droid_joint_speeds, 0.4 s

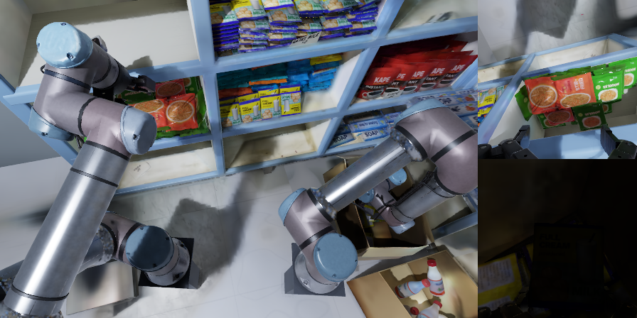R joints 32 -30 121 -174 -81 57, 373 -522 57, 7 18 -98, 91 -42 -1, 87. L joints 73 -126 113 -103 -81 -15, 376 315 753, 48 1 -88, -1 100 1, 88. Camera -155 -2 1346, 48 3 -87, 5 -100 0

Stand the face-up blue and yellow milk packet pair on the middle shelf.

[-0.02, 0.00, -0.01, 0.04, 0.05, -0.03, 0.00, 0.00, 0.00, 0.00, 0.00, 0.00, 0.00, 0.00]
